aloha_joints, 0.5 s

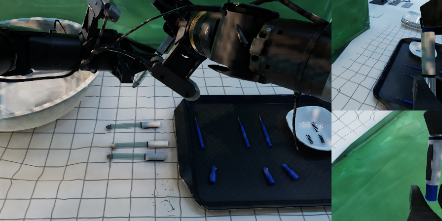R joints 49 102 -88 -60 37 -68, 429 11 270, 88 20 -44, 11 80 59, 25. L joints -7 103 -70 -88 58 109, 412 59 219, 34 -89 -30, -92 -38 9, 13. Camera 9 48 518, 67 -3 -74, -1 -100 3
[-0.126, 1.797, -1.222, -1.531, 1.011, 1.896, 0.13, 0.849, 1.776, -1.542, -1.054, 0.650, -1.180, 0.25]

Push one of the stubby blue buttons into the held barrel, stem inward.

[-0.126, 1.797, -1.222, -1.532, 1.011, 1.896, 0.00, 0.780, 1.728, -1.568, -0.948, 0.633, -1.334, 0.26]
